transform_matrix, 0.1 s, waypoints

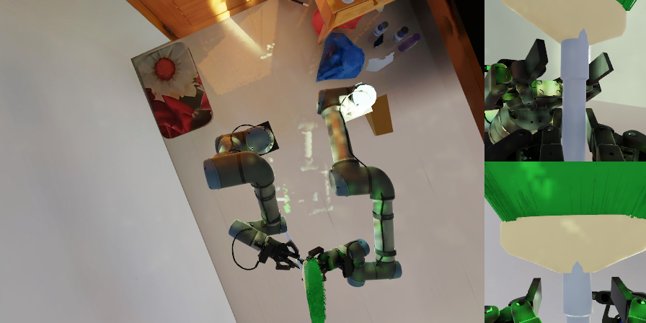R -550 283 904, 15 84 51, 95 -27 15, 66. L -542 282 845, -74 -67 12, -67 74 -6, 24. Camera -63 222 2140, 0 10 -100, -37 -92 -9
right matrix: -0.268 0.951 0.154 -0.550 -0.464 -0.268 0.844 0.283 0.844 0.155 0.513 0.904; gripper: 0.066
left matrix: 0.045 -0.674 -0.737 -0.542 0.126 0.736 -0.666 0.282 0.991 -0.063 0.118 0.845; gripper: 0.024

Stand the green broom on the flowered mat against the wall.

right matrix: -0.268 0.951 0.154 -0.567 -0.465 -0.268 0.844 0.201 0.844 0.154 0.514 0.879
left matrix: 0.045 -0.674 -0.737 -0.542 0.128 0.736 -0.665 0.282 0.991 -0.064 0.119 0.846; gripper: 0.000
